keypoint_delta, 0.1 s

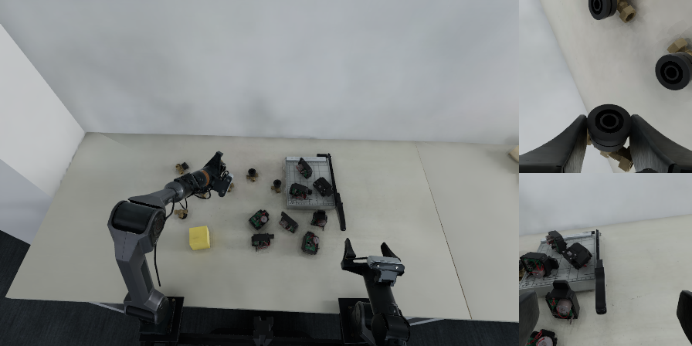R 302 787 262, 4 28 96, 99 13 -8, 99. L -145 862 576, 31 64 70, -42 76 -50, 29. Camera 937, 0 84 54, 100 0 0

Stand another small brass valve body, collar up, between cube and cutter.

R500500500 L513495492538478503514493492
